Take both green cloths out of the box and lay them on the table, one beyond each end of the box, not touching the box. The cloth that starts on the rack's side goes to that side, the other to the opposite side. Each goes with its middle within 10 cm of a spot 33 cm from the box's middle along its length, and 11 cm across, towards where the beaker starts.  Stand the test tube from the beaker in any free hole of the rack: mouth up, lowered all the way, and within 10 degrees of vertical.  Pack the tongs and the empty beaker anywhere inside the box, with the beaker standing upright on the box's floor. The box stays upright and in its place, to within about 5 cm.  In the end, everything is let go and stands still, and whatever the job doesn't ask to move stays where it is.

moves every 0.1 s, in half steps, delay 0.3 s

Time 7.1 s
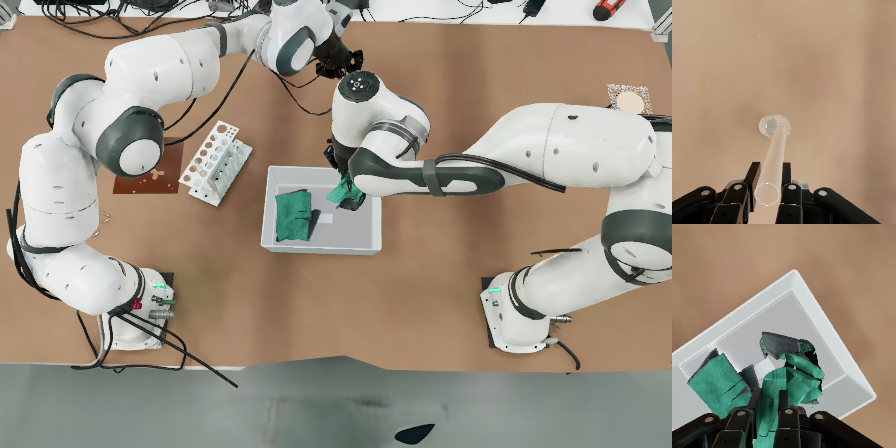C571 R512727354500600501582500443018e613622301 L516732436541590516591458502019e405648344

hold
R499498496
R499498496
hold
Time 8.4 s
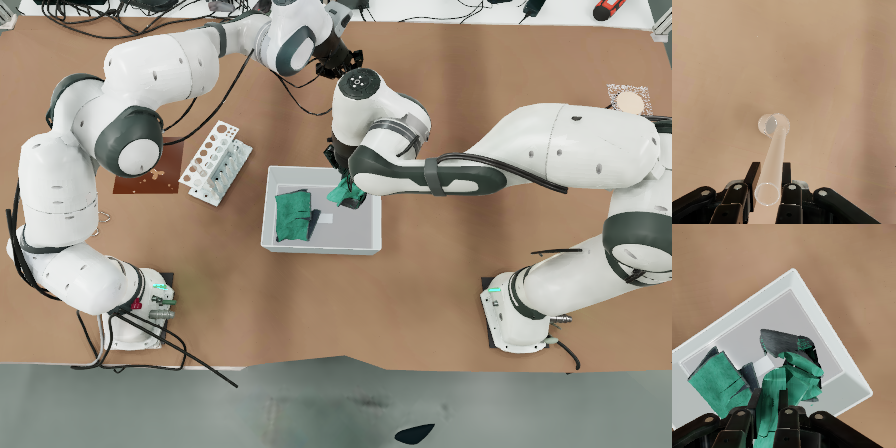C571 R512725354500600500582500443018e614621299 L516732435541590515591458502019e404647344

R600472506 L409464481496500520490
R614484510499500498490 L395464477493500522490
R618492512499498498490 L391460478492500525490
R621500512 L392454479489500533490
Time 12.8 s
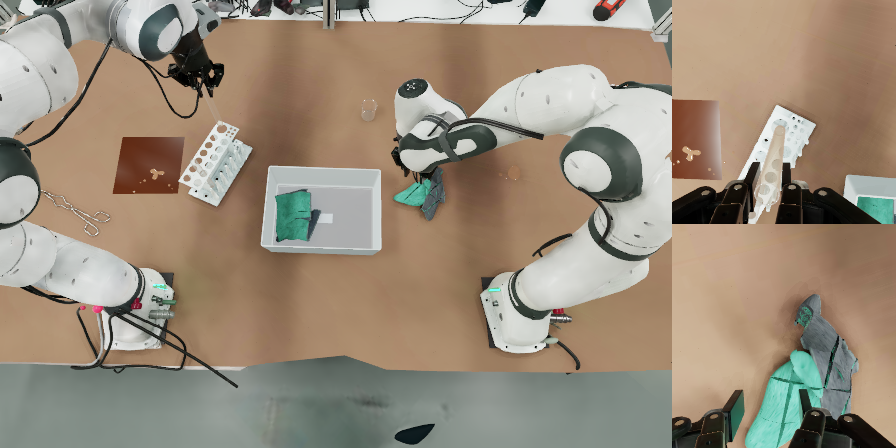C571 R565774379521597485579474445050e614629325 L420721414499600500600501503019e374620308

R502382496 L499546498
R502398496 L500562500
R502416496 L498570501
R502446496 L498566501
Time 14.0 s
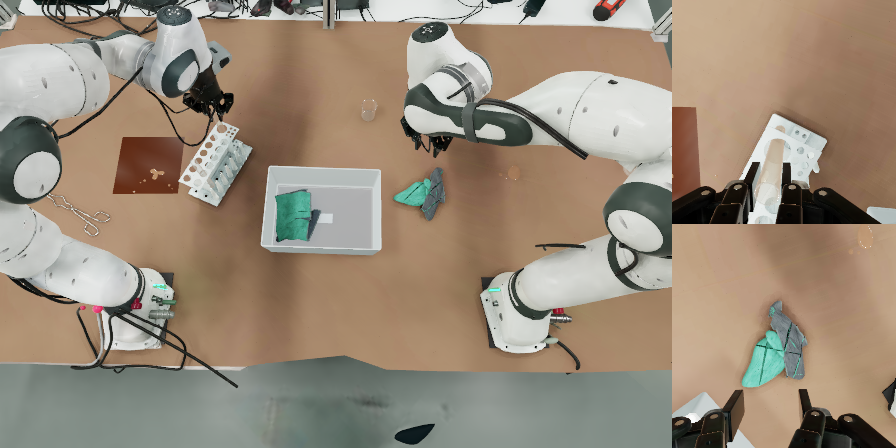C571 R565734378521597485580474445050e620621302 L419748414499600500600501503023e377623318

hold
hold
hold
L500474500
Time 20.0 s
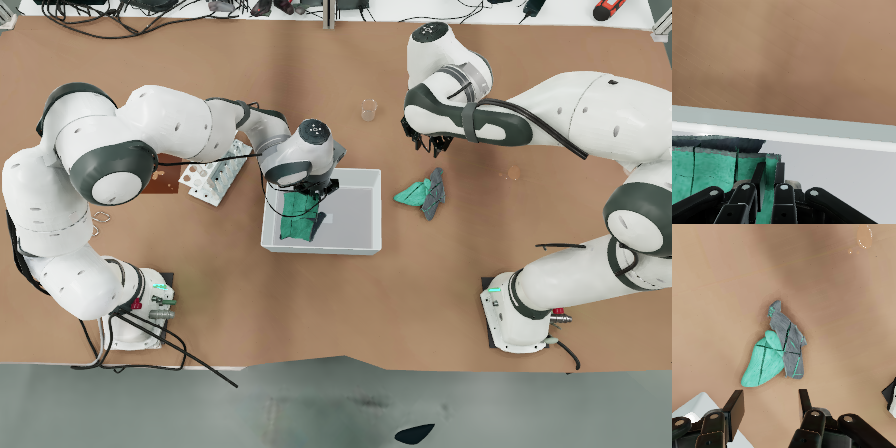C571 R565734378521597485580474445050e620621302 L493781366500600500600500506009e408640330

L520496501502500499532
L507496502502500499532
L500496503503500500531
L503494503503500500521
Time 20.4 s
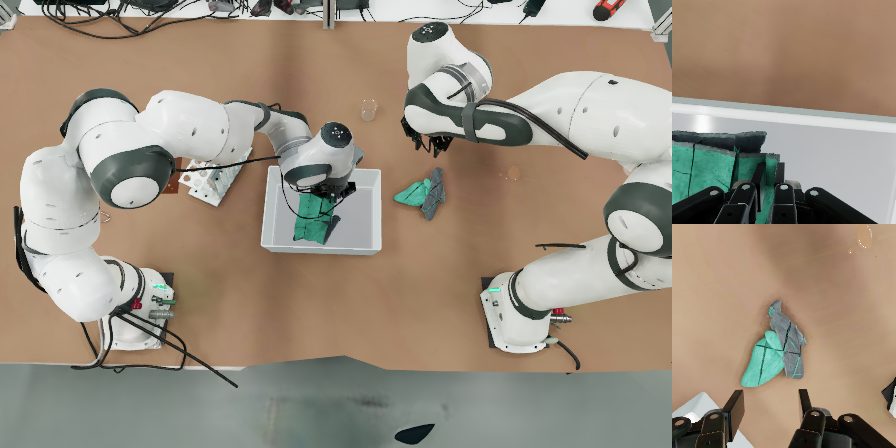C571 R565734378521597485580474445050e620621302 L503781364500600499600500506009e413644331

L503494503502500499511
L501494504
L500494503
L503494500
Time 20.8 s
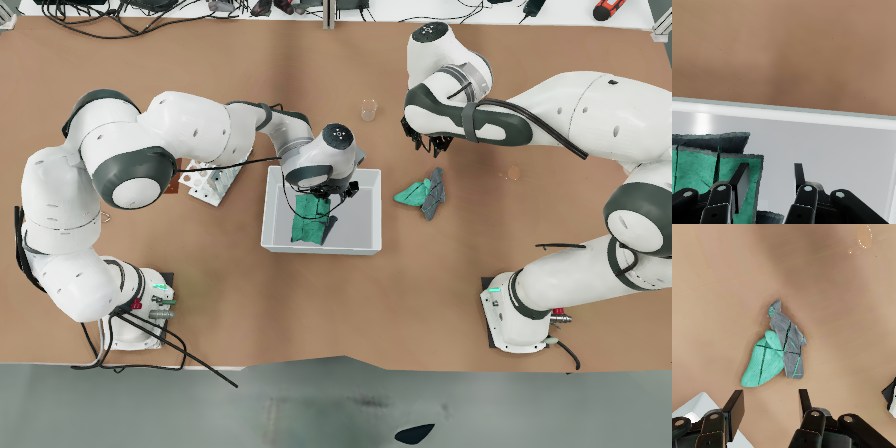C571 R565734378521597485580474445050e620621302 L503781364500600500600500505039e414644330

L503494500
L503494500
L503494500
L503494500
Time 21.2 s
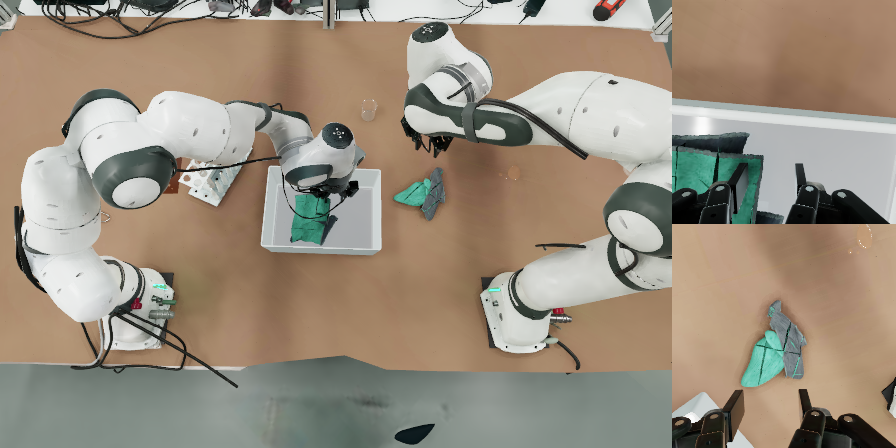C571 R565734378521597485580474445050e620621302 L503781364500600500600500505040e414644331

L500496500
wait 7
L497476500
L496454498500502500500
L467440483498506501495
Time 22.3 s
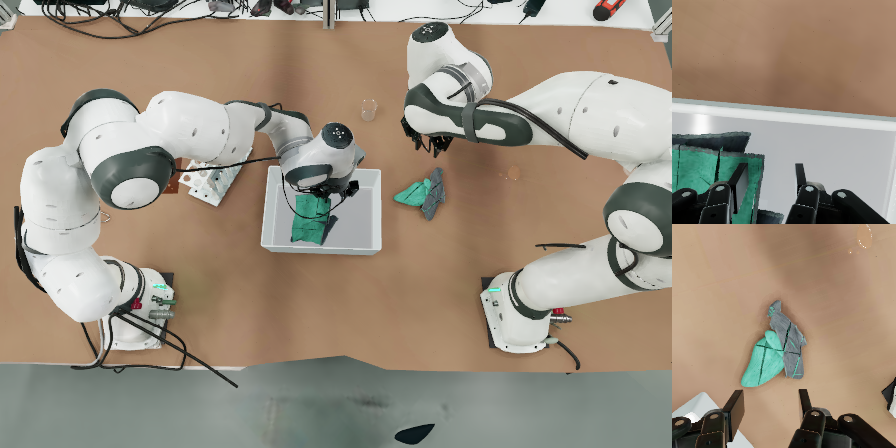C571 R565734378521597485580474445050e620621302 L503780364500600500600500505040e413643330

L443444470498508501495
L418472460498508501494
L412490457500508500500
L425504459
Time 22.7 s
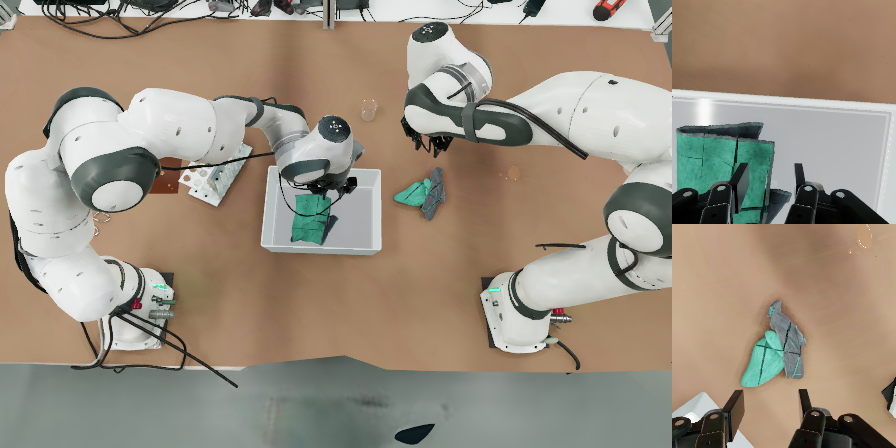C571 R565734378521597485580474445050e620621302 L500771362500600500600500503037e408638326

L440500467500504497500
L460496479
L473498487
L490500495
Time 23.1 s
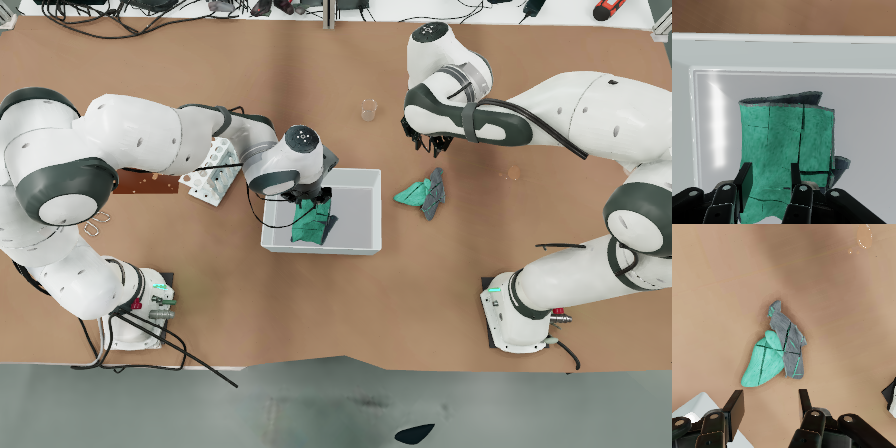C571 R565734378521597485580474445050e620621302 L483769354500600500600500498032e398629318

hold
hold
hold
hold
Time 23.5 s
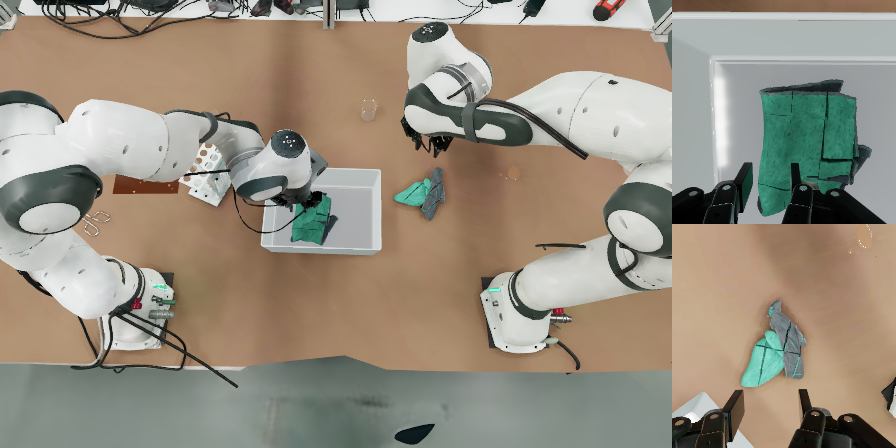C571 R565734378521597485580474445050e620621302 L478768352500600500600500498032e395627315

hold
L495522497498504501500
L490542495498506501500
L492548497
L497538500
L498528501
L501530502
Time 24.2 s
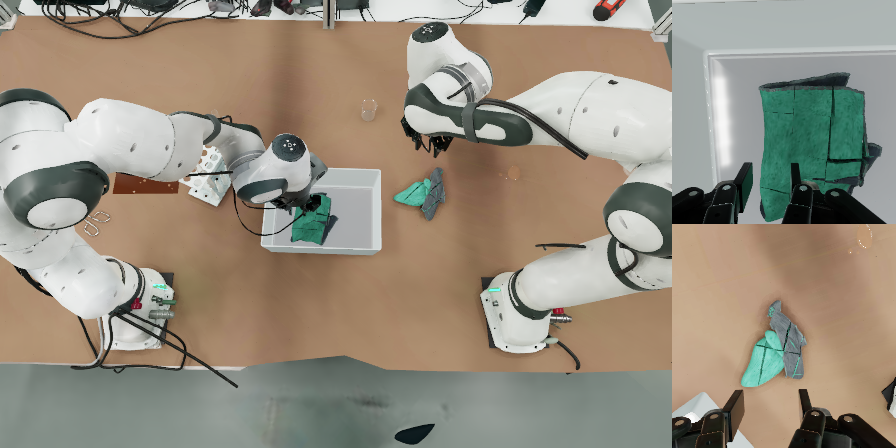C571 R565734378521597485580474445050e620621302 L477774351499600499600500495032e397628317

L500532503
L503528503
L501514502501500502468
L500506500501500502468
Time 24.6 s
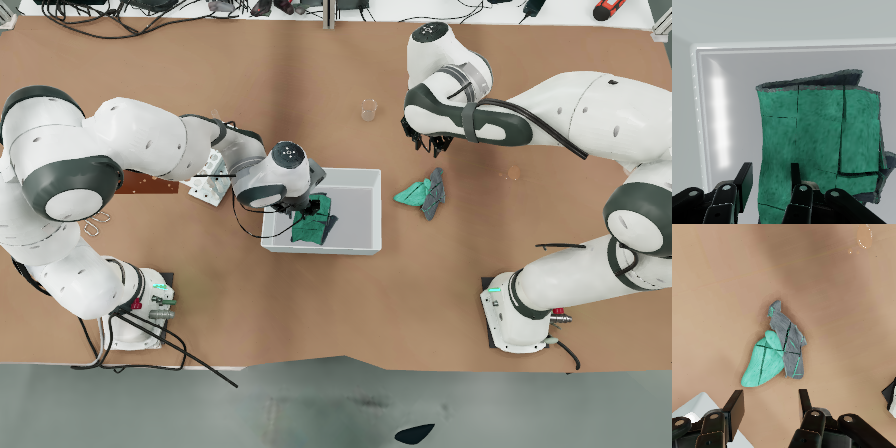C571 R565734378521597485580474445050e620621302 L476780351500600499600500495032e400631321

L498502501501500502471
L499504498500500500480
L499506498500500500490
L500504500500500500490
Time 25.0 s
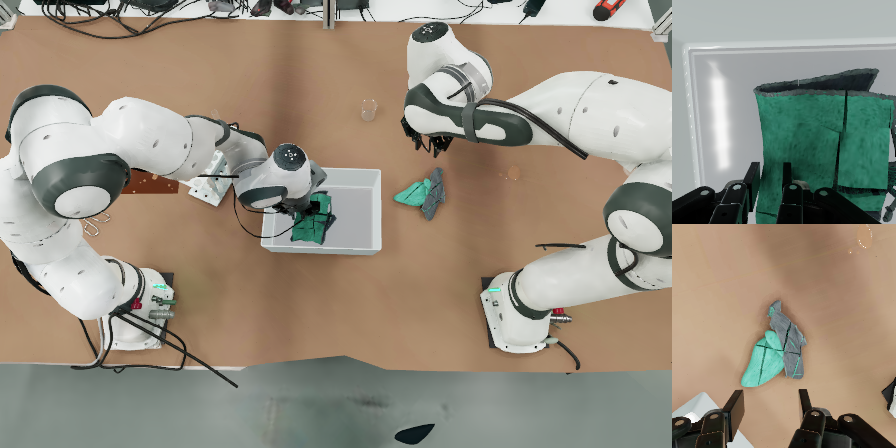C571 R565734378521597485580474445050e620621302 L477782351499600500600501495015e401632322

L500504500500500500490
hold
hold
hold
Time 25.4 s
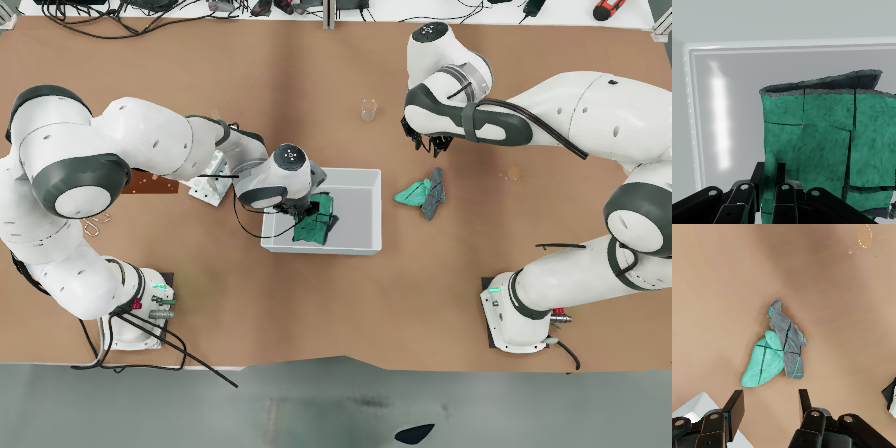C571 R565734378521597485580474445050e620621302 L477782351499600499600501495010e401632322

hold
hold
hold
hold
L501474502
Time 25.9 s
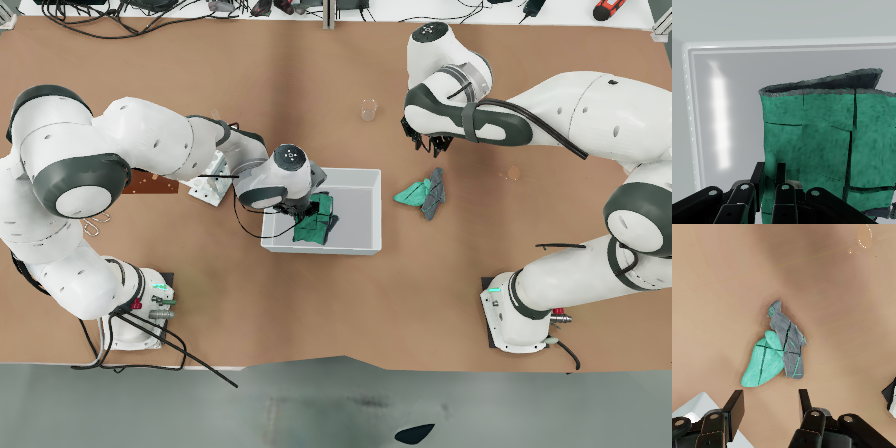C571 R565734378521597485580474445050e620621302 L477782351499600499600501495010e401632322

L503448500
L503406500
L502386499500500500491
L504376499498500501491
L504376499498500501491
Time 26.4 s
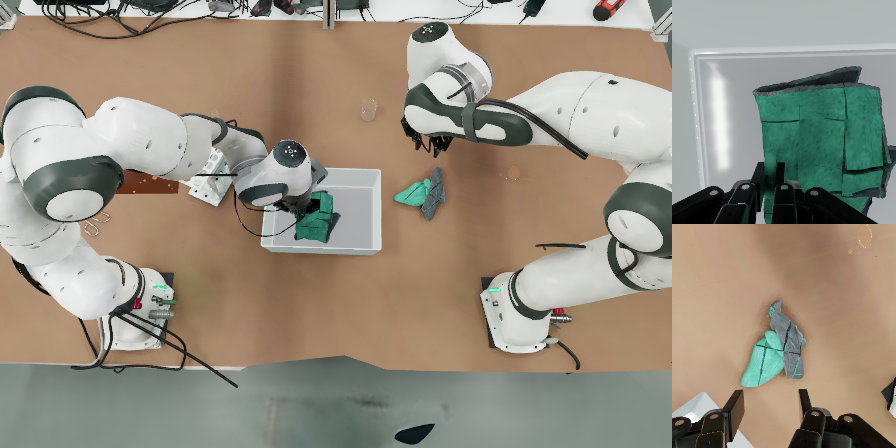C571 R565734378521597485580474445050e620621302 L478776352500600500600500495009e398630319

L506376500
L502376499
L500398497
L502418496
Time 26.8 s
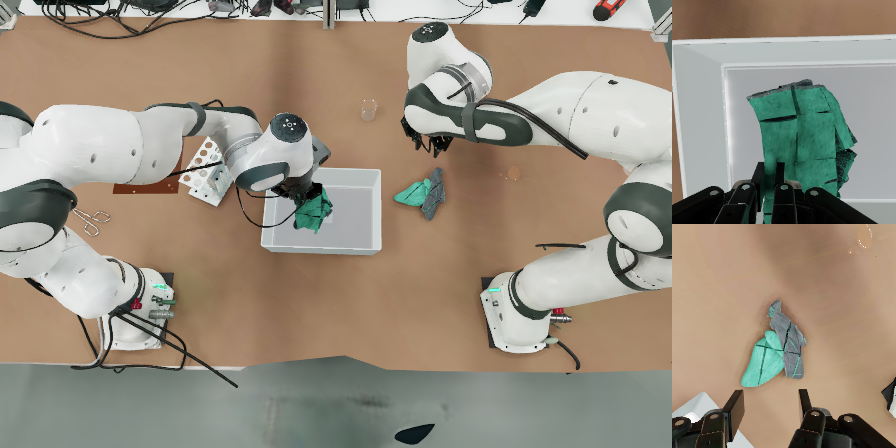C571 R565734378521597485580474445050e620621302 L479751352500600500600500495009e388623307

L500452497
L500466497
L497484497
L497492497
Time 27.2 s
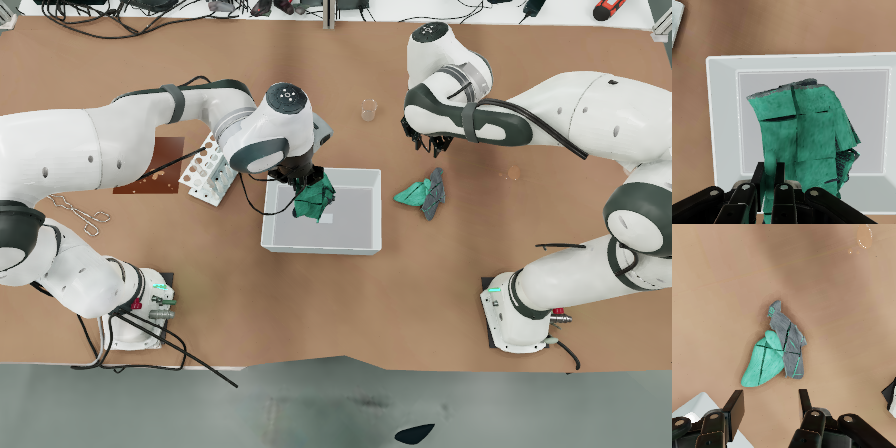C571 R565734378521597485580474445050e620621302 L480731353500600500600500495009e382620300

L496498495
L496498495
L496496495
L497496497
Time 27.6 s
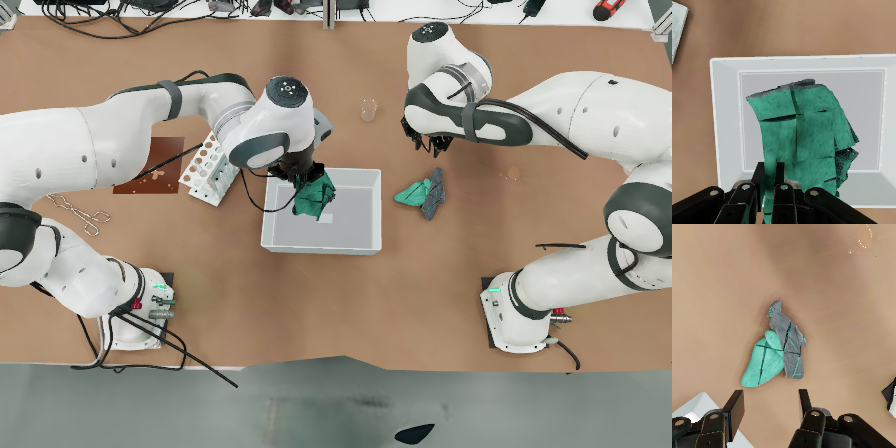C571 R565734378521597485580474445050e620621302 L481728353500600500600500495009e382620299

L497496497
L497496497
L497496497
L497496497
L497496497
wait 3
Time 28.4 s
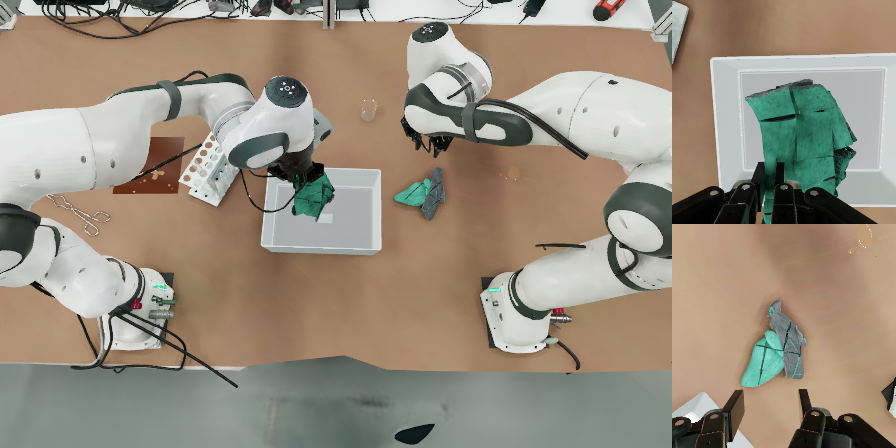C571 R565734378521597485580474445050e620621302 L480728352500600500600500495009e382620299

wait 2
R490506522501498502500 L474500504500504503492
R477512544503498503500 L450500506501510504492
R460520576504496507507 L415498512504514507492
R452524594505496509507 L400498512504516507492
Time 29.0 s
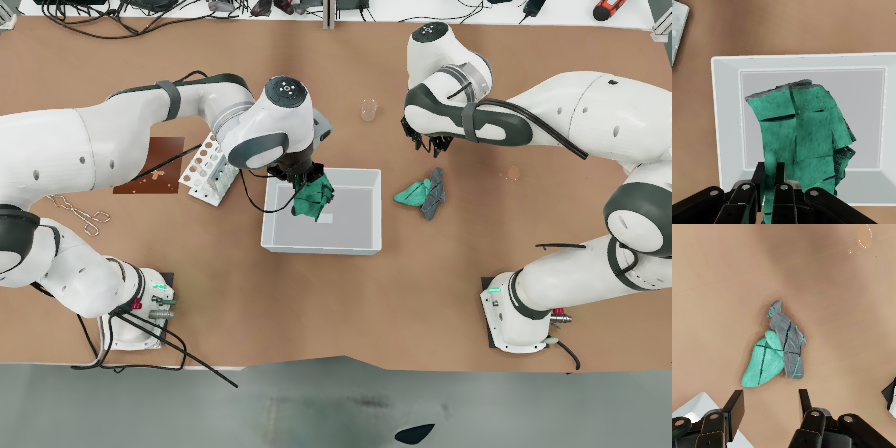C571 R565734379521597485580475445050e619621304 L479728352499600500600501494009e381620298

R448524608506494510510 L384500516504518510492
R447526610505494509505 L381500518504518510492
R444528612505494509509 L385514517505520512492
R442528611505494509505 L388526517505522512492
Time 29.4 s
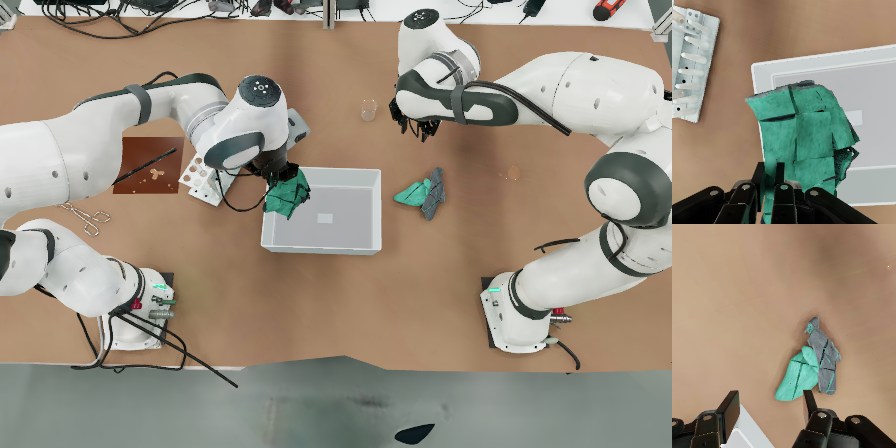C571 R557738395515598490583482447058e616625316 L461728355493600502598507483009e374619290

R442530611508494509508 L415552515505518512492
R444532609508494509505 L444566514505512509492
R447552601506492510510 L479580510505508509492
R452568594506492510506 L498586510504506507492
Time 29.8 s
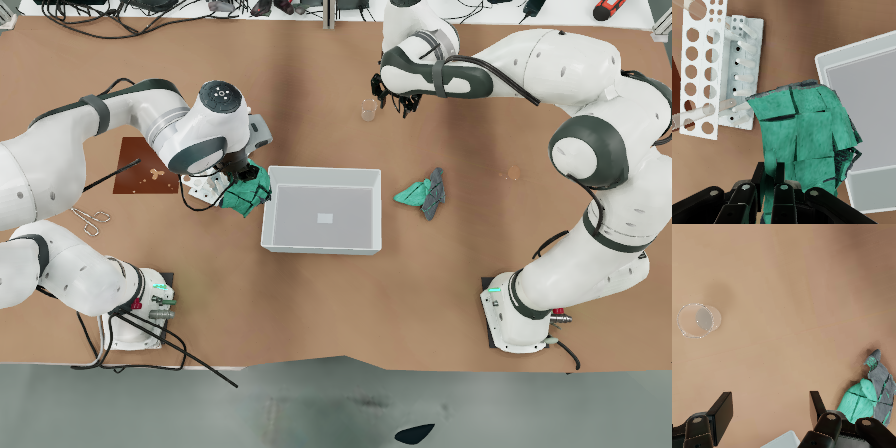C571 R545744418508600495586491450067e611636335 L437732358485599506594516469009e366620281

R470578566504496505500 L511586509504506507492
R480576541 L509586511504504505492
R489554518 L500570518505504509492
R495538510 L493556522505506512492
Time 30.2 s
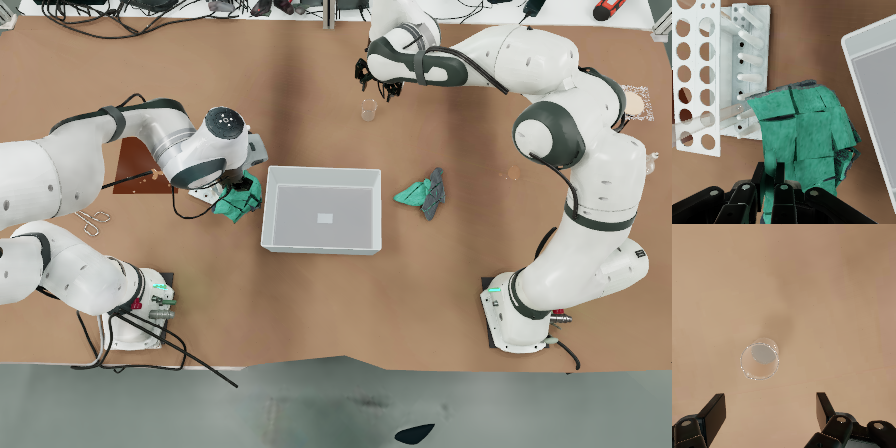C571 R535756438500600500589500454078e606650348 L432748359479597509590523464009e370620286

R503516503 L489540530507506515492
R501504502 L488538535509506516492
L483534533507504518492
L488528529506502516492
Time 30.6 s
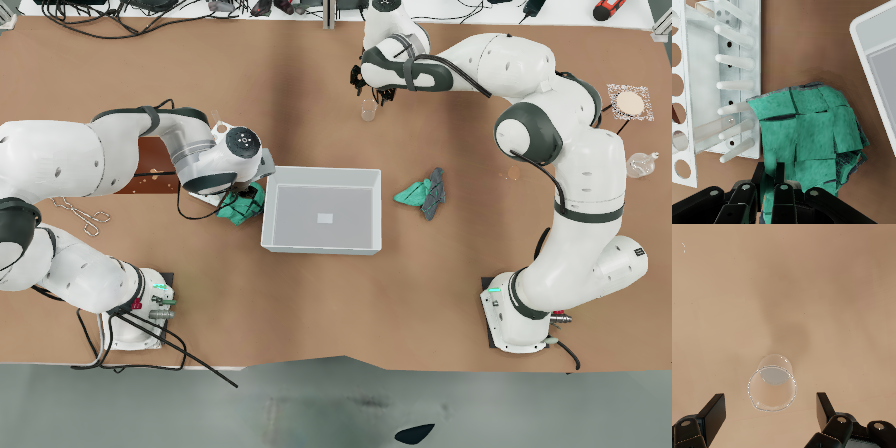C571 R533766441500600500589499454078e602658353 L431762363472595513587531461009e379620299

L489522528507502515492
L488520526509502513492
L490522525508500512492
L490520525506500510492
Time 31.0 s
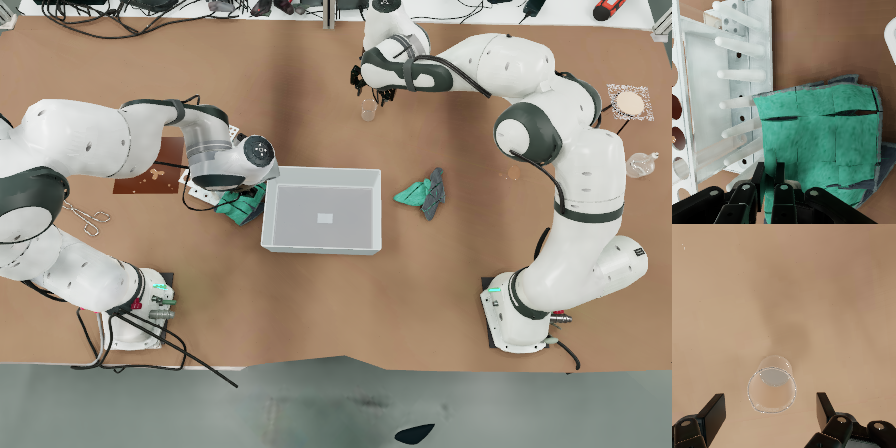C571 R533767441501600500589499454078e602658353 L427769368461590518581543460009e385622310

L495512515504500507492
L501504504
hold
hold
